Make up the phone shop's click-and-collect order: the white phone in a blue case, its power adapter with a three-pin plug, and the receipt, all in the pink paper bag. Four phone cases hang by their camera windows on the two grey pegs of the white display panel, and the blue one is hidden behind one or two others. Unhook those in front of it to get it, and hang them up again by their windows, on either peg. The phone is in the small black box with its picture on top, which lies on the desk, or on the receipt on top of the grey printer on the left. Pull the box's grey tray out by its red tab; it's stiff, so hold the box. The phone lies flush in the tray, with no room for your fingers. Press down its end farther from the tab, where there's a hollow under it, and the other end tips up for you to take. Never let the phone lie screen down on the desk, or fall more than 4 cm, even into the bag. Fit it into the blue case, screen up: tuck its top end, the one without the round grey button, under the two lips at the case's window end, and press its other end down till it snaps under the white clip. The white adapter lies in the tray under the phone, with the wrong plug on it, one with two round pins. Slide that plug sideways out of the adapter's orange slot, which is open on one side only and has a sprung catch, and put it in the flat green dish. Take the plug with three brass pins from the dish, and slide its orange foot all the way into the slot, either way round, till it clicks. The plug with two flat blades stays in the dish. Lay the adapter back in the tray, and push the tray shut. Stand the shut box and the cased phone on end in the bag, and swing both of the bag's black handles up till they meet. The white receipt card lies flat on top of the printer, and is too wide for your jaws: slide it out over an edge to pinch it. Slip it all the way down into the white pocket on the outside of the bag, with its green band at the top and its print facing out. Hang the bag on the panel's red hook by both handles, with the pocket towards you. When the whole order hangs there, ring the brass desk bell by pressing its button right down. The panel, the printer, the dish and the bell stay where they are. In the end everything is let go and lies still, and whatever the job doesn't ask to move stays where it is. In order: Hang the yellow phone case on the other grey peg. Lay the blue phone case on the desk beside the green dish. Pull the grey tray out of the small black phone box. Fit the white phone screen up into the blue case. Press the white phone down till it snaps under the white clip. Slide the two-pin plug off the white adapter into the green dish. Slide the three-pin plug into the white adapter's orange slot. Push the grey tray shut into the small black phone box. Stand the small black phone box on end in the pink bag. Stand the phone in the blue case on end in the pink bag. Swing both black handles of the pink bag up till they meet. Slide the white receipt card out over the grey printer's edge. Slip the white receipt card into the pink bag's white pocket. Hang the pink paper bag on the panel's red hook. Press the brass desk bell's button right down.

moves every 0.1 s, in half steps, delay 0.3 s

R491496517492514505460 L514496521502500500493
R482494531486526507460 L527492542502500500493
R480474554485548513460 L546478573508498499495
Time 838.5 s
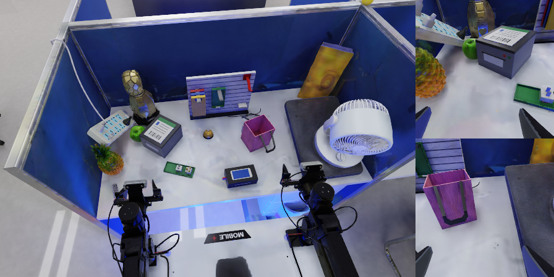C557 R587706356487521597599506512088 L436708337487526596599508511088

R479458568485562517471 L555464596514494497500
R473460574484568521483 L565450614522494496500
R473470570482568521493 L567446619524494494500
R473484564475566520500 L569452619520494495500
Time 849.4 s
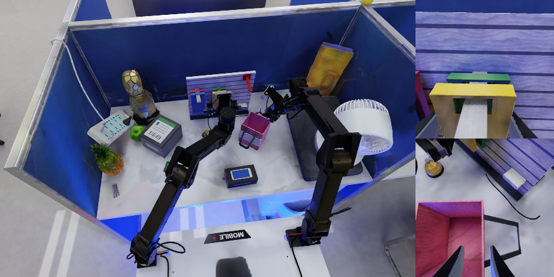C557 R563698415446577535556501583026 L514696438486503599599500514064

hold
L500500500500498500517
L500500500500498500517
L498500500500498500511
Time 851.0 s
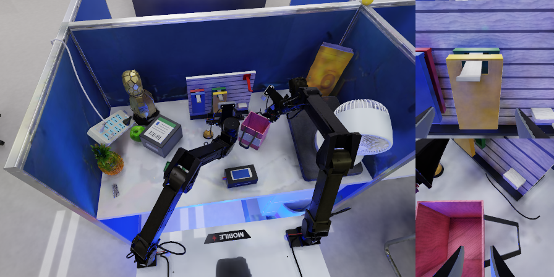C557 R563698415446577535556501583026 L516699422487505599599502512080

L413500513510502497494
L454492529508506497494
L490488521506506500500
L499498508
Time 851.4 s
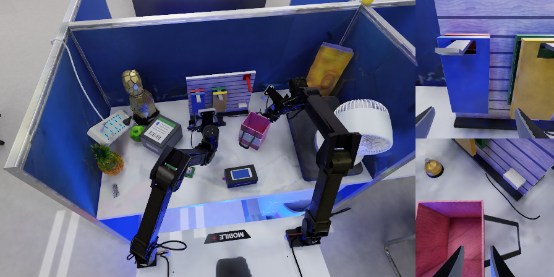C557 R563698415446577535556501583026 L491704422483503599599501517078

hold
L504498502
L504496502
L502496500
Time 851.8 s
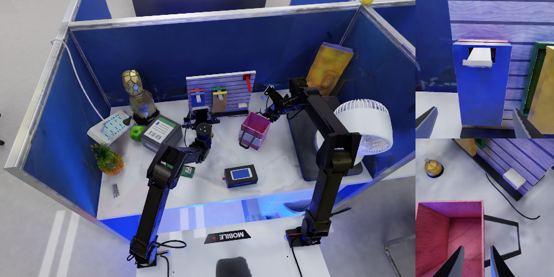C557 R563698415446577535556501583026 L490703425485501599599500515075

hold
hold
hold
hold
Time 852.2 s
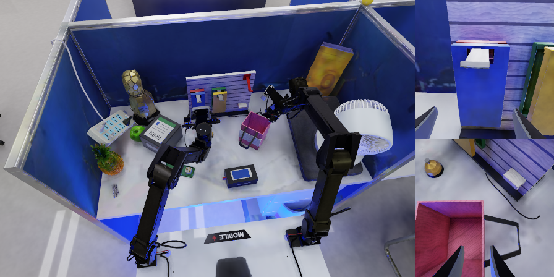C557 R563698415446577535556501583026 L490703425486500599599500514075

L497500514
L496498528
L495502540
L491506545
L493508543
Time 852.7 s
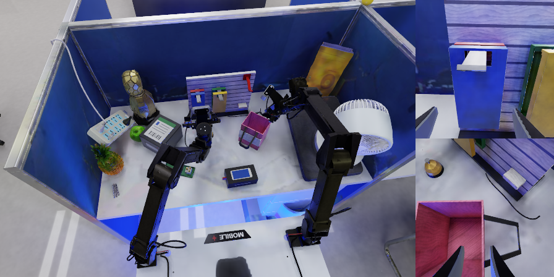C557 R563698415446577535556501583026 L491701427487499599599499513075

L495506540
L496506524
L501508510
L502506502
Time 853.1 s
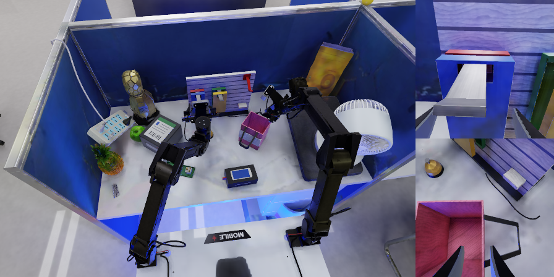C557 R563698415446577535556501583026 L489702435486499599599499514075

L502504502
L502502502498502500460
L502502502498502500460
L500502500498502500460
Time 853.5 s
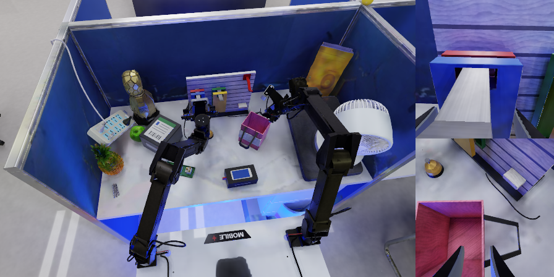C557 R563698415446577535556501583026 L488702436486500599599500514075

L500502500498500500460
L500502500498500500460
hold
hold
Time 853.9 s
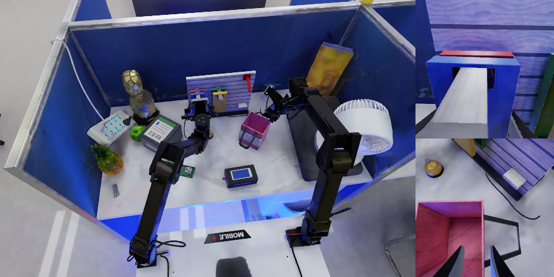C557 R563698415446577535556501583026 L489702436487500599599500513064

L501494492
L505484486
R481498485490504503540 L507484465
R464496473480508505540 L510484449
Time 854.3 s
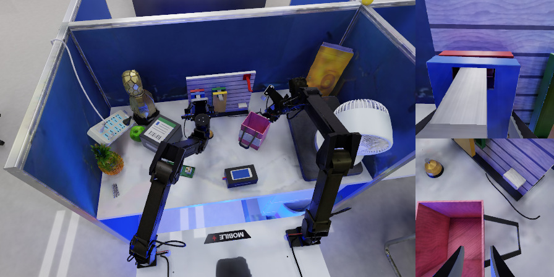C557 R563698415446577535556501583026 L489702436487501599599501513064

R434490451463514511539 L508482441506498498490
R419488436449520514520 L506480439506498498490
R406488423439524517508 L503478438506498496490
R402494417433526519500 L503478438506496496490
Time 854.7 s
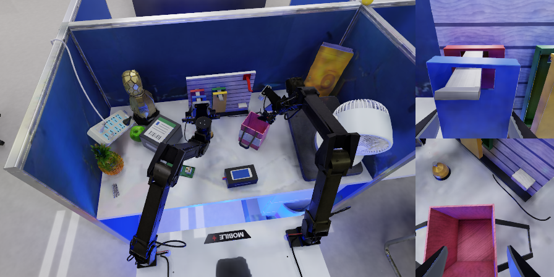C557 R557697411445578529558511581070 L491702428488503599599502512064

R400496423429526519500 L493484438509506509490
R398492429429526519500 L479482437514514521490
R395490440429526519500 L468474442521528535490
R394488450429526517500 L456468445525534544490
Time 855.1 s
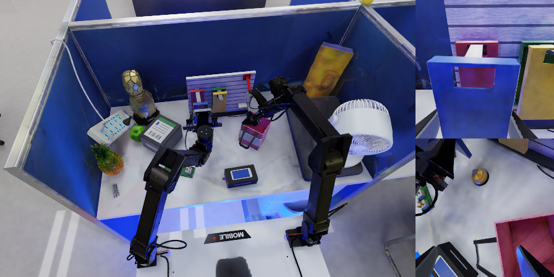C557 R538693397438578508564544563077 L492702416490504599599504510064

R393488464429526517500 L452468445526540550490
R392488474429526517500 L458468443528542552490
R390486482429526517500 L462470443528542552490
R389484486429526517500 L461474441528542554490
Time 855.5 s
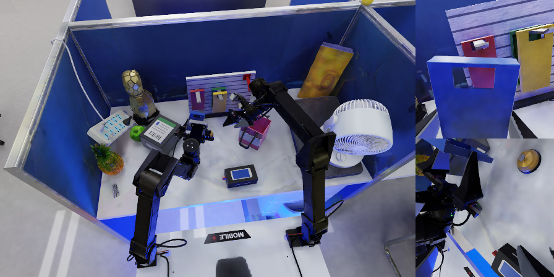C557 R517689388429569487564571530077 L484701405510497599595529491064

R391484488431524515500 L461476439526542554490
R393484492435524515500 L459478439526542554490
R415496492455516511500 L466482446524538548490
R435506493472510506500 L472490452519534545490
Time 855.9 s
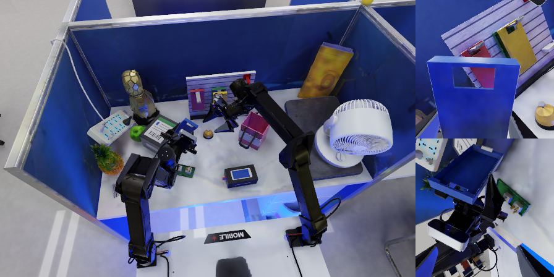C557 R496685385419552474556582490077 L475699394538493592576559473064

R466512499486506501500 L488494471512520527490
R486514503492504499500 L501496486507510512490
R498512504 L502498496
R500510504 L500494498
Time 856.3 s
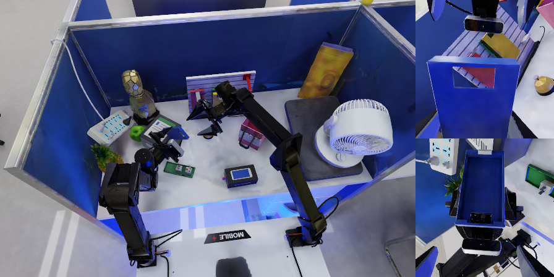C557 R483684383414542470550581469077 L468697387557496582552579467064

R500510504 L500494500
R500508504 L500494500
R498508502 L498494500
R498506500 L498494500
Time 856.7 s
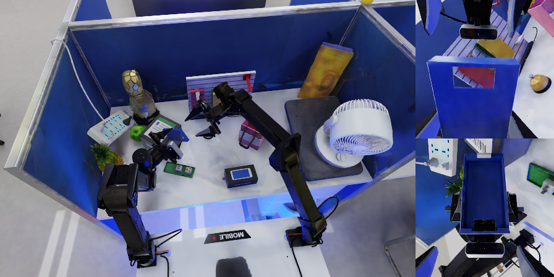C557 R483685383414542470551580468077 L468697386559497581551579466064

hold
hold
hold
hold
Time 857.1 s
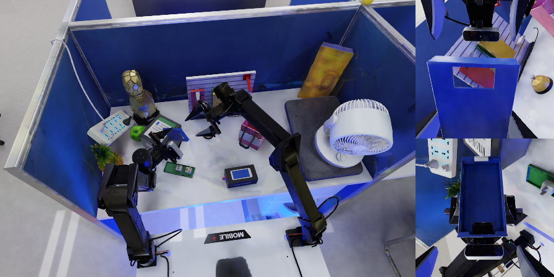C557 R483686383414542471551580467077 L468696386559496581551580467064

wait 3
R488506497
R473514492502500502500
R461520489
R457518489
R459512493502500502500
R463520493
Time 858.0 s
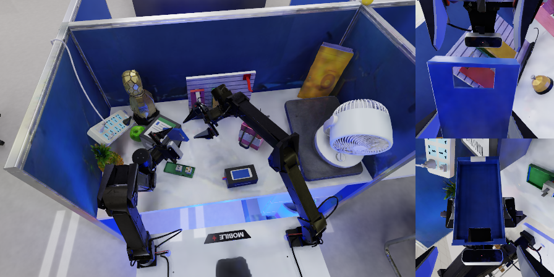C557 R479689381414542470551580467077 L468696386559496581551580467064

R478516498
R492502503
R500498506
R500500506
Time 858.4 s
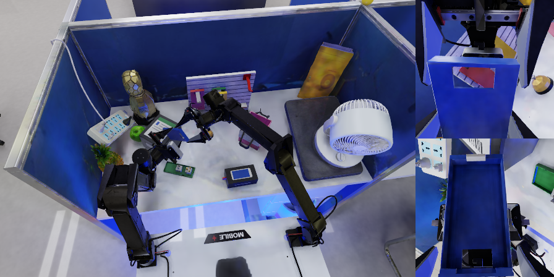C557 R472692379414541469550580468077 L468696386559496581551580467064

R500500506502502500460
R500500506502502500460
R502500504502502500460
R500500504502500500460
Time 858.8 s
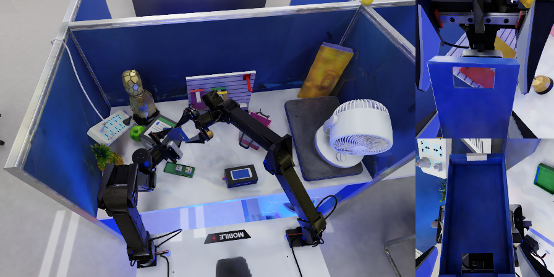C557 R472691379414541469550580468065 L468696386559496581551580467064

R500498504502500500460
R500498502502502500460
hold
hold
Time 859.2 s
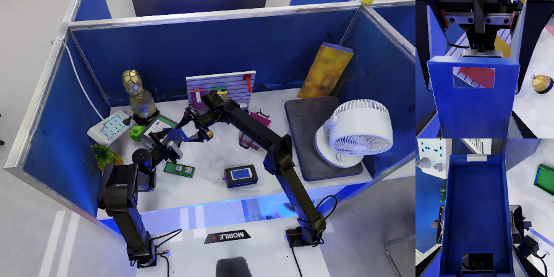C557 R472691379414541469550580468064 L468696386558496581551580468064

L500500500500500500515
L500500500500500500515
L500500500500500500514
R502494496
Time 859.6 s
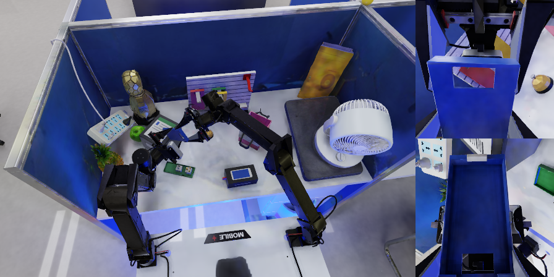C557 R472692379414541469550580468064 L468696386558496581550580468065

R502494494
R500494494
R500492494
R500494496 L489502485
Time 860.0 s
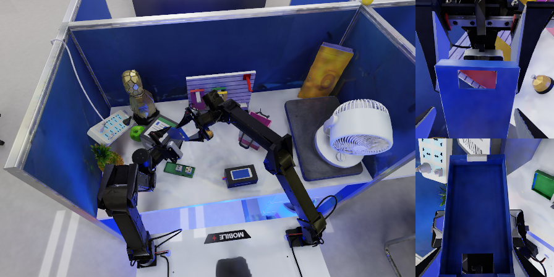C557 R472693380414543472551580468064 L468696386558496581550580468078

R500496498 L478504470
L466504450
L457504437
R517502481508494499490 L463502441
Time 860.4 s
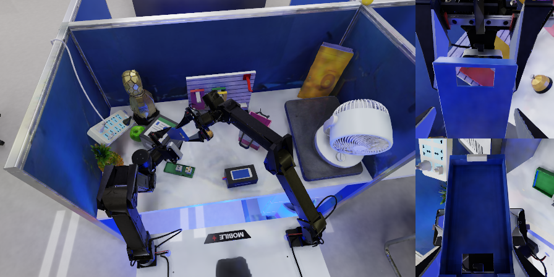C557 R473692380414542470550580468064 L467697383558496581551580468078

R533504461516488501490 L472502452
R557506432532480502490 L488502473
R574512414542474505490 L499502486
R575524408557466506490 L502502496
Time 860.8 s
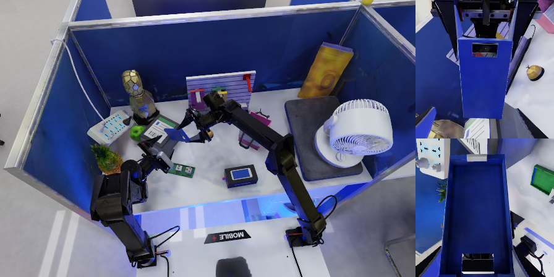C557 R476692376415543469551581471064 L458697374557496582551580468078

R570534411565462505490 L502502496
R552546418568458503490 L502502498
R539550427570458503490
R526556440570456503490
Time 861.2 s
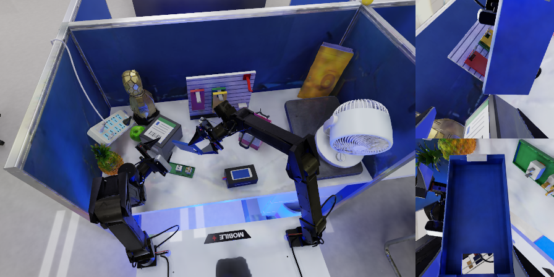C557 R490694358420550466551586505064 L458697372558495581551580468078

R518558449570458503490
R515560453569458505490
R513560455568458503490
R501562462568458503490
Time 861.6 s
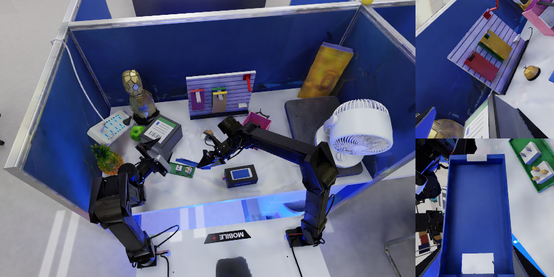C557 R496702345428561468541575552064 L458697372559495581550580468078

R494564468568458503490
R471570486568460503490
R454574503569460505490
R434580523564462503490
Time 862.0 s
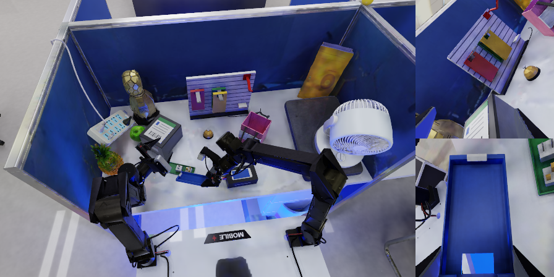C557 R497711336433569475523552582064 L458697372559495581550580468078

R426584534560466502490
R442572530544476501490
R464560523528486500490
R485554515514494499490
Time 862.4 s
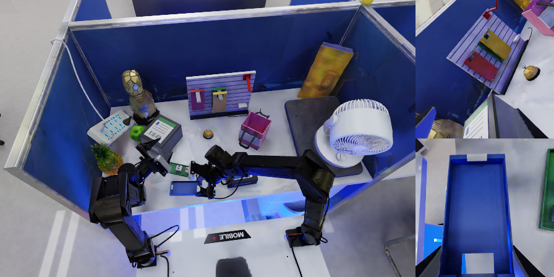C557 R485726337435575487495512599064 L458697372559496581550580468078

R495554510508498499490
R500538504
R504526504
R502514504
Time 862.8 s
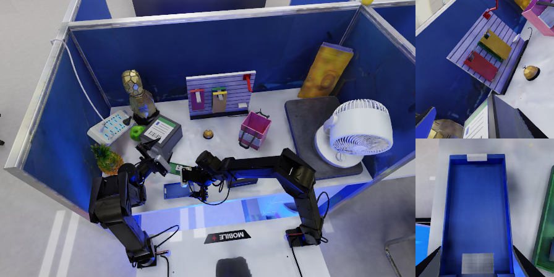C557 R480734339435575492488501599064 L458697372559496581550580468078

R504514504
R504516502502502496514
R504516502502502496513
R504512502500502496512
